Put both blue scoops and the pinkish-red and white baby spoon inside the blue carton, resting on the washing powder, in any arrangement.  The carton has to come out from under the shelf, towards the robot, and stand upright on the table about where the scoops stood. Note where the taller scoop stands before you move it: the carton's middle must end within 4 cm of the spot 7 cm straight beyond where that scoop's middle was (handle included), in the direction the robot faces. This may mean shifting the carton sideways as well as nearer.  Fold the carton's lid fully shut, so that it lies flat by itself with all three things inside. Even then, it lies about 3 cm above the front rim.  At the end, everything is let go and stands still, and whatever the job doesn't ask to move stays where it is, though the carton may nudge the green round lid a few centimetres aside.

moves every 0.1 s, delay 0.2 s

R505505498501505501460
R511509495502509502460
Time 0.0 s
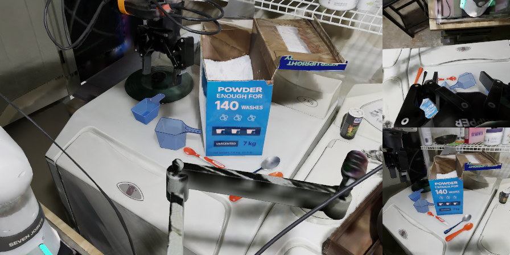C539 R484609420493597476423510563084e397535362

R521518491503517505460
R530524488505524507462
R538529487506529508471
R543530487506532509480
R544530489506533509490
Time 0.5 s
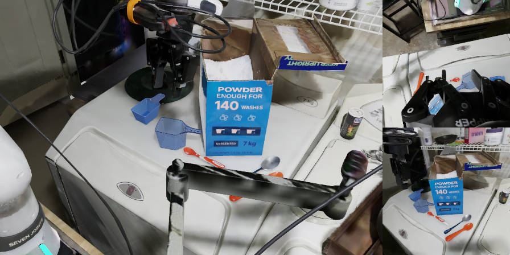C539 R489615416484597482436504577044e402534365

R544530491505534509500
R543531494505534509500
R543532496505534509500
R542533498505534508500
R541535498505534508500
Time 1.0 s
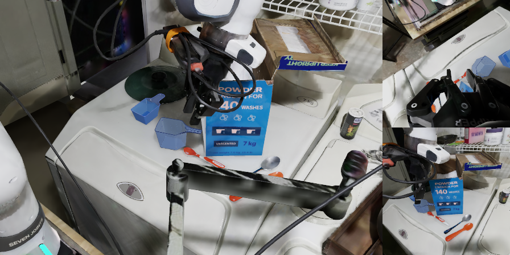C539 R503628410468595499472492596034e415535373

R539537501505533509500
R537538503505533509500
R535541507505533509500
R534543510504533509500
R531543512504533509500
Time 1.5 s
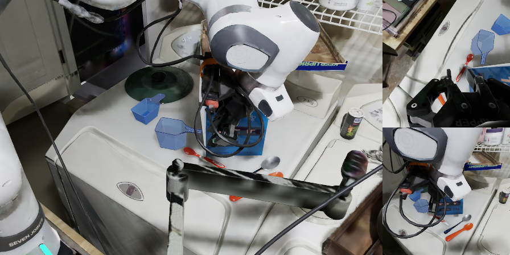C539 R514643410462590520514484598034e430538380

R530542513504532509500
R526535511503527507500
R523528508503523506500
R517516505501515504500
R513506503501509502500
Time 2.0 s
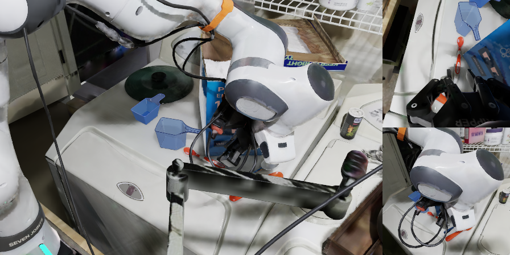C539 R521659414463585538549482586034e441544385

R510499502500506501500
R509496502500504500500
R507496502500504500500
R506496501501503500500
R505497501
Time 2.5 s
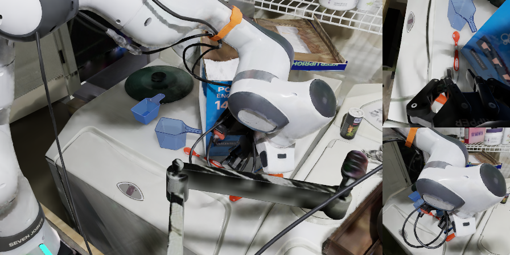C539 R523661415464584541554483582034e444545386

R503499500
hold
hold
hold
hold
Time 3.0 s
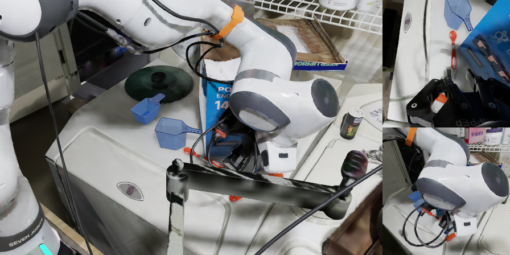C539 R525660415465584542556483581034e444546386

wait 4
R495509505
R491518510500501500500
R488526514
R486529515
R486527514
R487523512
R490515508
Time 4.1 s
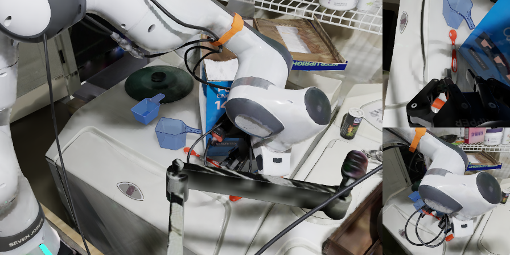C539 R522667419464583543558484580034e445547387

R492512506
R493510505
R493510505
R492511505
R492511506
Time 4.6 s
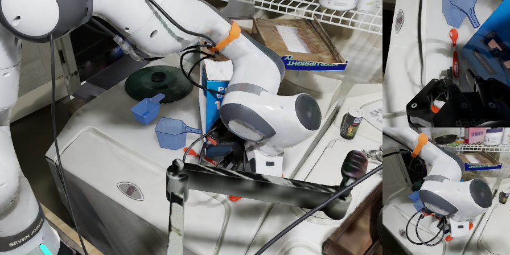C539 R520671421464583543558484580034e446548389

R492511506
R493509505
R494507503
R495505502
R495504501
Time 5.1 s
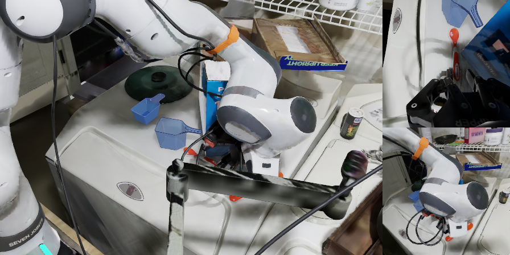C539 R519674422464583543558484580034e447548390

R495502501
R496500501
R496500501
R497500501
R497500501
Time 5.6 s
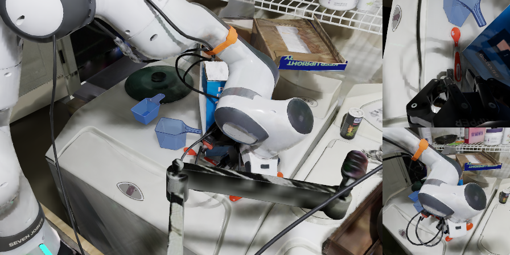C539 R519675422465584542557483581034e446548390

R498500501
hold
hold
hold
hold
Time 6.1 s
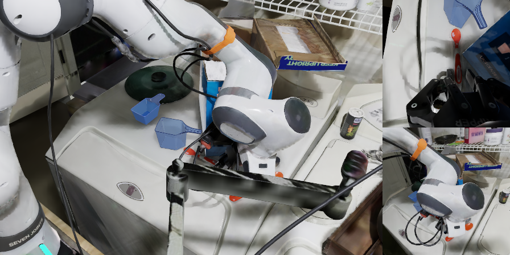C539 R518675423465584543557482581034e446547389

R500500500500501500467
R500500500500501500467
R501500499500501500469
R501500500500500500479
R502500500500500500484
R502500500500500500484
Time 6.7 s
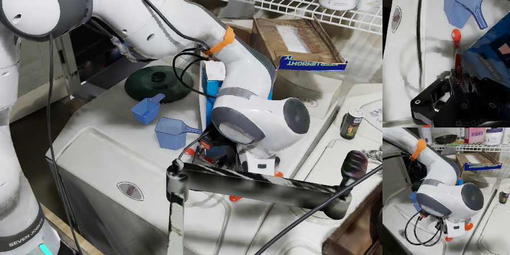C539 R518675423466584543557482580017e445547389

R502500500500500500484
R502500500
R502500500
R502500500
R502500500
R503488496
R504477492
R502456487499503499490
R498437482499505498490
R489420481499506498490
R479412482499507498490
R470410487499508498490
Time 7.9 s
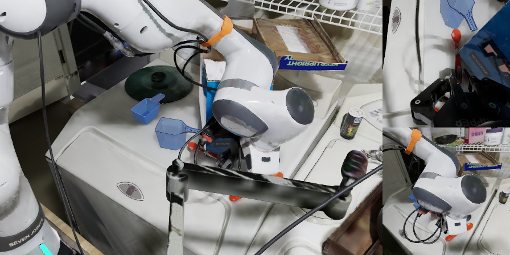C539 R521663421471585544559480578017e438543385

R463412490499509498490
R460416496499509498490
R458419500498509497490
R460422508498508497490
R463424514498508497490
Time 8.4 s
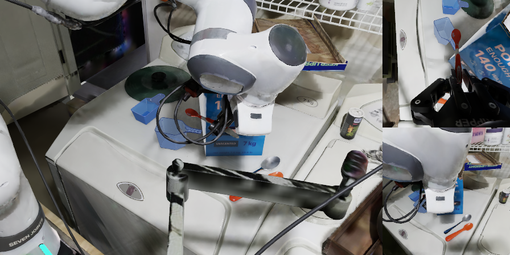C539 R515632419481586547566475571017e417535372

R472429525497508498490
R481435532497509498490
R499451543496509498490
R517463550496509498490
R536481554496509497490
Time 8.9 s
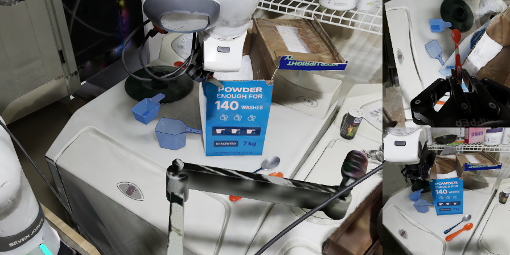C539 R507604431492586550571470563017e401534365

R549494556496509497490
R557506556496509498490
R561511555497510498490
R554512548498508499490
R546509540498506500490
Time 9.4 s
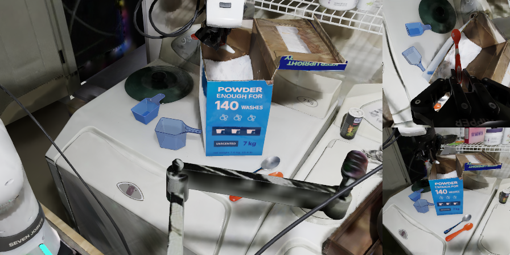C539 R520600452503588548575467557017e407534371

R532504525499504501490
R521499513499503501490
R512496506
R507495502
R504496501
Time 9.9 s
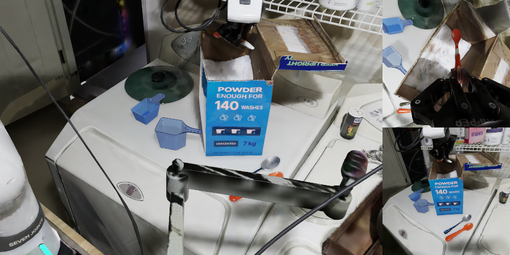C539 R530604462506588546577466554017e418535379

R503497501
R503499500
hold
hold
R499501499
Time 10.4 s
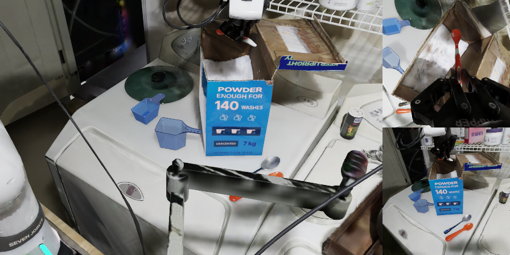C539 R532602462507588547578466552017e419535380

R498500498
R498500498
R499499497
R499500497
R500500498
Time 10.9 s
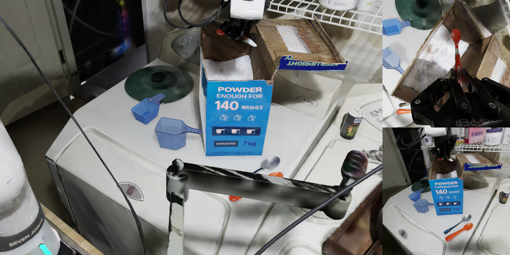C539 R531603462506588546578467553017e420535381

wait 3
R498510499500499500490
R497520499500498500490
R497535499
R497546500500497499490
R499546501501497498490
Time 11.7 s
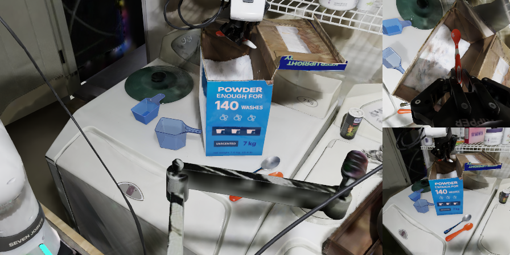C539 R531606462504589545579469554017e420536381

R500547503502498498490
R500547504503499498490
R501545504503499497490
R501544504503499497490
R501540504503500497490
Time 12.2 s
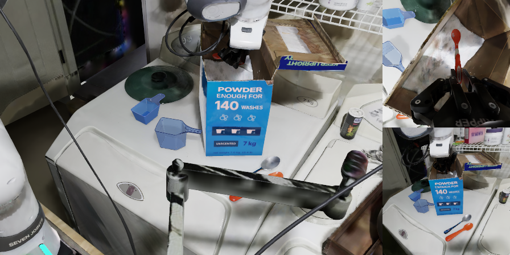C539 R530623461502590544578471556017e423537383

R500535503503500497490
R500529503503500497490
R500522503502500497490
R501518503502500497490
R501515503502500497490
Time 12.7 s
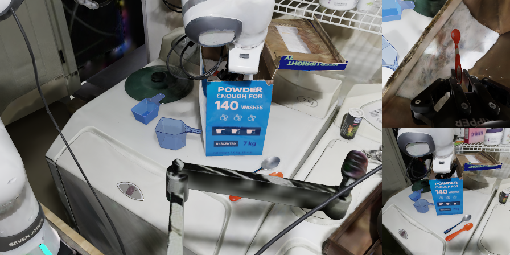C539 R530635461502589545577470556016e426538386

R501513503503500497490
R501513503502501497490
R501513502502501497490
R500514502502501497490
R500512503502500497490
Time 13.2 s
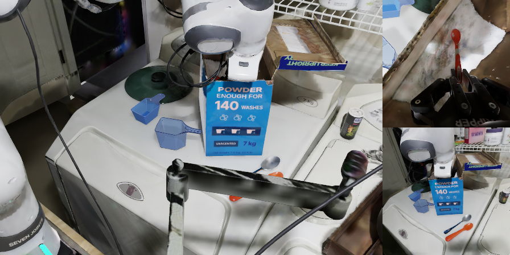C539 R530639461502589545577470556016e428538387

R500509503502500497490
R501506503502500497490
R501504503502501497490
R501503502502501497490
R501503502502501497490
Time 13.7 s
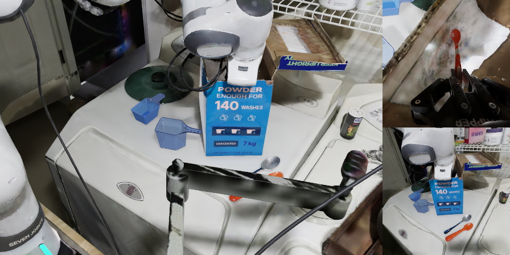C539 R530641461502589545577470556016e428539387

R499503502
R498502501
hold
hold
R499498499
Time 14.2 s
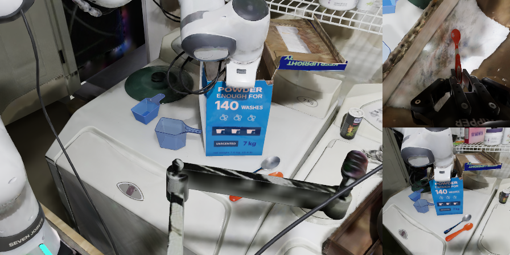C539 R531643462504589546577467555016e428539388

R499497499
R499497499
R499498499
hold
hold
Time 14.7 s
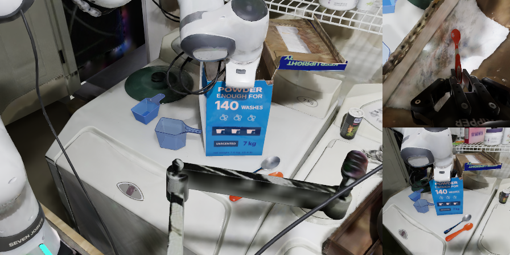C539 R531642462505588546577467555016e428539388

hold
hold
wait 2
R500500500500500501514
R500500500500500501514
R500500500500500501514
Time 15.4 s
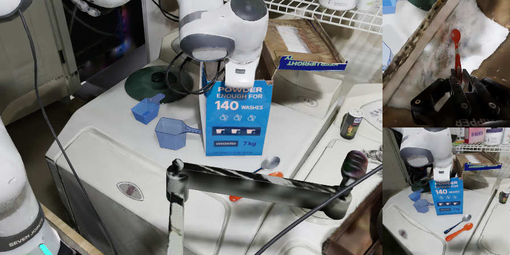C539 R530642462505588546577467555016e428538387

R500500500500500500506
hold
hold
hold
hold
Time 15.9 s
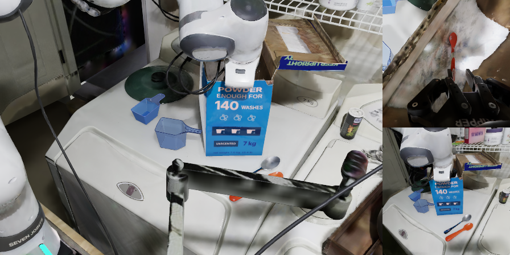C539 R530642462505588546577467555031e427538387

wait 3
R499489500500499500500
R498478500
R495459501497491499500
R492444501494484497500
R488434503491477495500
R486431505490474494500
R478436509489471493500
R473442513488469492500
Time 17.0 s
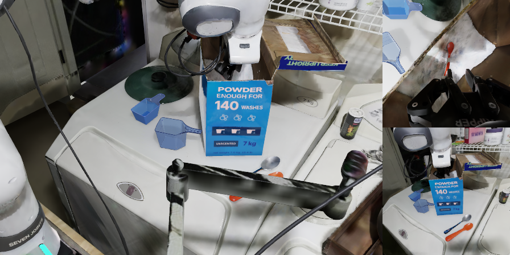C539 R526623463499590543563467570031e422537384

R462456517488469492500
R454467520488469492500
R447487519488469491500
R444501518487468491500
R444518514487468491500
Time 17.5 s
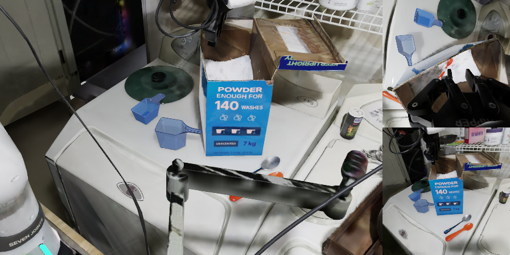C539 R510605470494595531528472592031e416535381

R444530511488468491500
R447540507488468491500
R450545505489469491500
R455549505490469490500
R458551505491468489500
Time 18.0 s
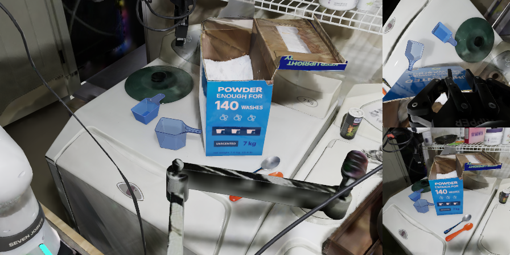C539 R488614477492599514487485598031e411534381

R461554505491468489500
R463555505491468489500
R465556505491468489500
R467557506492467489500
R471557507492468490500
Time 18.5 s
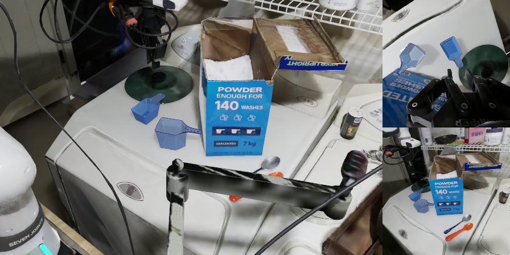C539 R470634479499600500449500586031e409534383

R474558508492469491500
R480550508493473492500
R486542509495477493500
R494526508498485495500
R500513508500491496500
